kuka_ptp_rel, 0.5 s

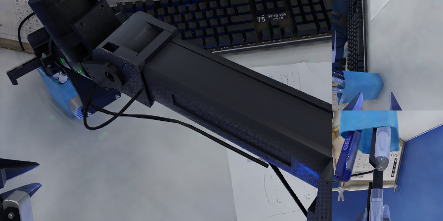R joints 50 136 128 -25 11 -171, 446 194 182, 64 52 -57, -60 80 6, 14. L joints 5 53 20 -9 42 98, 258 215 120, 61 -64 -47, -61 2 -79, 26. Camera -5 0 715, 52 5 -85, 1 -100 -6

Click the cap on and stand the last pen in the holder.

R: PTP_REL {A1 -1.10, A2 4.88, A3 6.52, A4 -4.67, A5 -2.84, A6 -1.97}
R: GRIP(28.4)
L: GRIP(26.2)
